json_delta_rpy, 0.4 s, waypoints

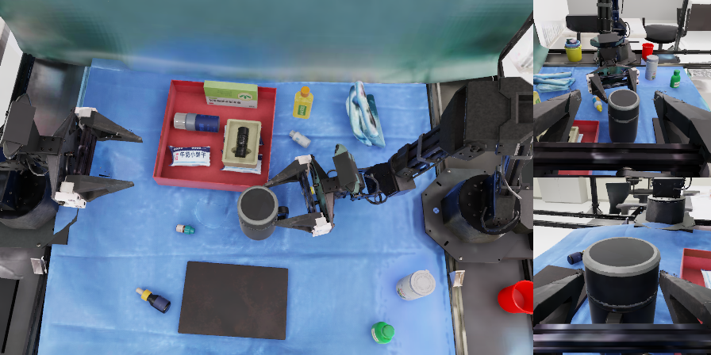R -17 -42 129, -26 97 2, 97 26 -1, 69. L -9 186 301, -3 -100 -6, -100 3 -1, 69. Camera -272 -29 942, 35 0 -94, 3 -100 1

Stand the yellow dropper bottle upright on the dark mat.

{"right": {"position": {"x": 8.3, "y": -30.4, "z": -0.5}, "rotation": {"roll": 0.1, "pitch": 0.2, "yaw": 0.0}}, "left": {"rotation": {"roll": -0.1, "pitch": 0.1, "yaw": 0.0}}}
